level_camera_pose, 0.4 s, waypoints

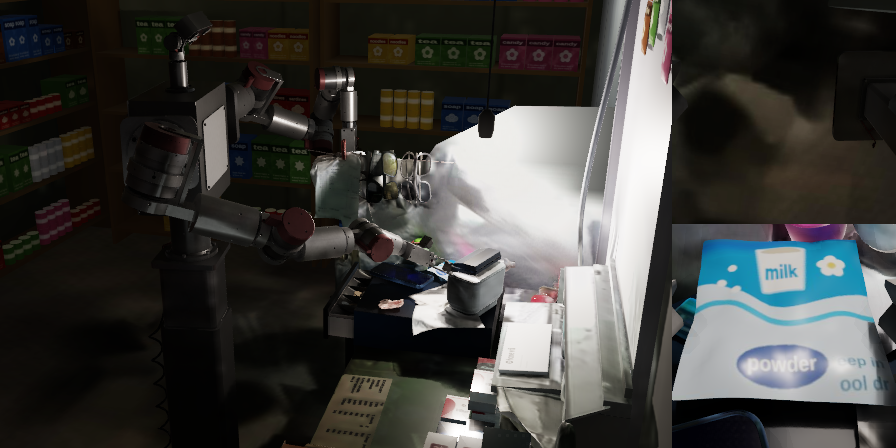R 300 798 1851, 70 49 52, 60 0 -80, 82. L 44 705 2240, 2 100 -3, -11 -2 -99, 82. Camera 832, 0 34 94, 100 0 0
R575700713570549552560500420082 L511676810502600497489498401082

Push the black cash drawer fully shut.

R574696711570549552560500420082
